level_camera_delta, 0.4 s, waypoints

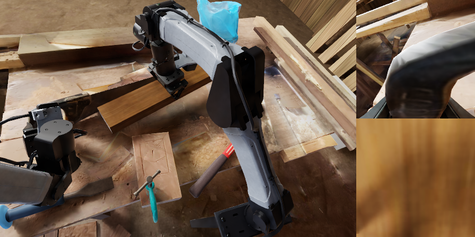R 32 482 406, 19 98 2, 59 -10 -80, 85. L -327 498 248, -69 27 68, 72 40 57, 44. Camera 567, 11 85 51, 99 -13 0

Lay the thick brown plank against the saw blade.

R478501497509500502459 L499502499498500500456
